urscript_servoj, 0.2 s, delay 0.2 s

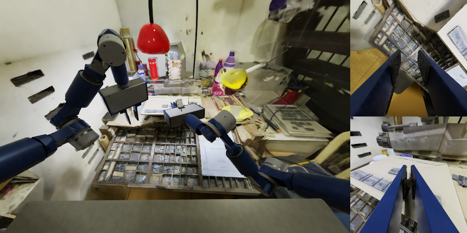R joints -56 96 46 -108 -13 71 29, 612 9 146, 89 35 -29, 36 -93 -2, 6. L joints -157 -100 136 -89 -46 136 -109, 502 189 155, 10 9 -99, 66 -75 0, 30. Torso joints 385. Base. Head 0 42. Camera 113 -2 513, 75 0 -67, 0 -100 -1
servoj([-0.9767, 1.6787, 0.8051, -1.8906, -0.2188, 1.2365, 0.5129]) # right
rq_move(237) # right
servoj([-2.7355, -1.7421, 2.3662, -1.5505, -0.8071, 2.3792, -1.9091]) # left
rq_move(167) # left
set_torso([0.385])
set_base([0.000, 0.000, 0.0000])
set_head([0.0002, 0.7319])

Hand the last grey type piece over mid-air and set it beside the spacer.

servoj([-0.8010, 1.8280, 0.9140, -1.8147, -0.0913, 1.5540, 0.3994]) # right
rq_move(47) # right
rq_move(166) # left
set_base([0.000, 0.000, -0.0001])
set_head([0.0001, 0.7308])
